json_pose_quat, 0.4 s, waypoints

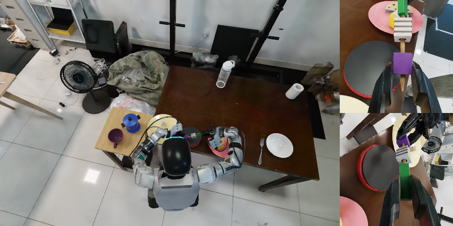R 262 -189 154, 22 82 -53, 59 33 74, 15. L 264 -88 108, -10 -93 -36, -99 4 16, 23. Camera -149 32 1163, 49 -3 -87, -6 -100 0
{"right": {"position": [0.262, -0.189, 0.154], "rotation": [0.059, -0.326, -0.813, -0.479], "gripper": 0.015}, "left": {"position": [0.264, -0.088, 0.108], "rotation": [0.450, 0.602, -0.565, 0.340], "gripper": 0.023}}

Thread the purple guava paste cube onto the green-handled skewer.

{"right": {"position": [0.262, -0.191, 0.154], "rotation": [0.057, -0.327, -0.815, -0.475], "gripper": 0.000}, "left": {"position": [0.263, -0.109, 0.117], "rotation": [0.455, 0.598, -0.563, 0.345], "gripper": 0.015}}
